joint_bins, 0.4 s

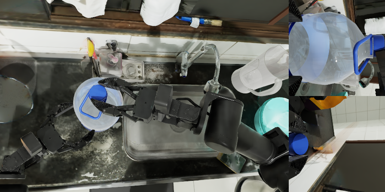R joints -49 -21 57 -111 -52 37 1, 448 215 316, 33 91 -25, 94 -34 0, 46. L joints 21 44 7 -101 34 -6 -48, 413 259 154, 59 -78 -21, -80 -60 0, 103. Camera 297 203 865, 25 -20 -95, -5 -98 19

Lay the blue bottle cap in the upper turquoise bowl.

105 129 138 172 140 99 212 0 128 128 128 128 128 128 128 240
